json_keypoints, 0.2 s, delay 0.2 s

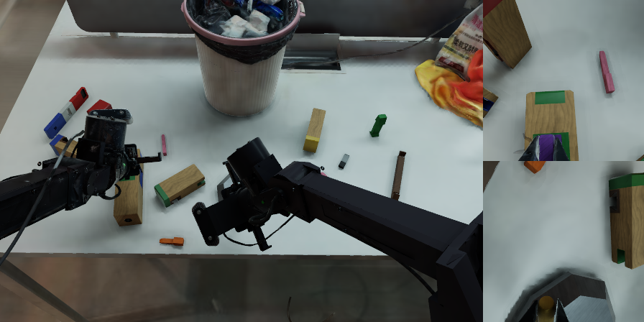R 344 41 65, 26 41 -88, 79 43 43, 11. L 438 272 94, 70 14 -70, 19 -98 0, 9. Camera -2 12 716, 58 2 -81, 6 -100 2
{"right": {"points": [313.1, -8.6, 170.2, 331.8, 33.8, 58.4, 356.5, 47.2, 72.0]}, "left": {"points": [354.4, 255.1, 178.1, 440.7, 257.5, 93.5, 435.2, 285.6, 93.5]}}

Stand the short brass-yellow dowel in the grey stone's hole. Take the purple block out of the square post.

{"right": {"points": [319.2, -27.6, 173.4, 353.4, 39.0, 79.1, 370.6, 41.2, 89.0]}, "left": {"points": [354.4, 255.0, 178.2, 439.9, 261.7, 93.6, 436.1, 281.3, 93.6]}}
